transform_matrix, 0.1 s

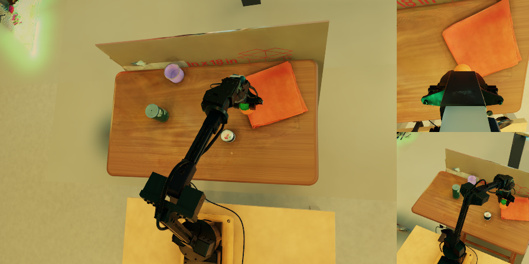R 341 -112 78, 0 -1 -100, -12 -99 1, 30. Camera 145 -252 879, 15 31 -94, 4 -95 -30
matrix: 0.993 -0.120 -0.003 0.341 -0.120 -0.993 -0.010 -0.112 -0.002 0.011 -1.000 0.078; gripper: 0.030

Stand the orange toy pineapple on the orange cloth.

matrix: 0.992 -0.125 0.002 0.349 -0.125 -0.992 -0.001 -0.134 0.002 0.001 -1.000 0.077; gripper: 0.000
